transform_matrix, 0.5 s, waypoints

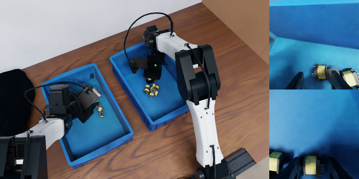R 457 -303 25, 7 14 -99, 81 -58 -2, 30. L 449 -43 52, 40 -68 -62, -92 -29 -28, 32. Camera -16 12 834, 47 -24 -85, -46 -89 0
right matrix: 0.575 0.815 0.074 0.457 0.803 -0.580 0.138 -0.303 0.155 -0.020 -0.988 0.025; gripper: 0.030
left matrix: -0.011 -0.918 0.397 0.449 -0.674 -0.287 -0.681 -0.043 0.739 -0.275 -0.616 0.052; gripper: 0.032

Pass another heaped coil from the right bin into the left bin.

right matrix: 0.573 0.815 0.085 0.456 0.803 -0.580 0.139 -0.302 0.163 -0.011 -0.987 0.031; gripper: 0.031
left matrix: -0.010 -0.918 0.397 0.449 -0.674 -0.287 -0.680 -0.043 0.738 -0.274 -0.616 0.052
